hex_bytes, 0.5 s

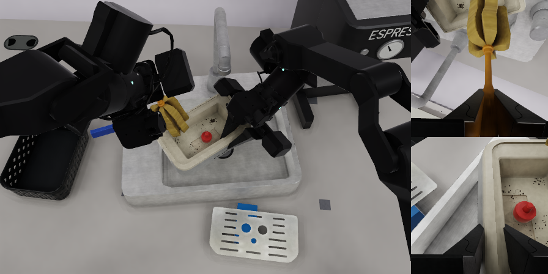R 45 604 359, -60 72 -34, -57 -9 82, 21. L -100 444 376, 19 71 68, -94 32 -8, 12. Camera 710, 0 85 52, 100 0 0

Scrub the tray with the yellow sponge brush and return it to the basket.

800800800800800800FFF8E773775581E64D8AFFFF
